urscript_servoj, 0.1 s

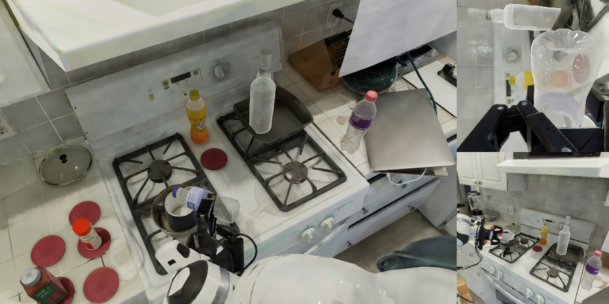R joints 3 -9 53 -155 -93 114 55, 424 220 188, 91 -34 -23, -25 0 -97, 55. Camera -4 260 959, 60 -11 -79, -18 -98 0
servoj([0.0506, -0.1489, 0.9165, -2.7047, -1.6219, 1.9918, 0.9685])
rq_move(92)

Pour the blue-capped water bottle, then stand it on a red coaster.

servoj([0.0507, -0.1489, 0.9165, -2.7047, -1.6219, 1.9918, 0.9718])
rq_move(212)
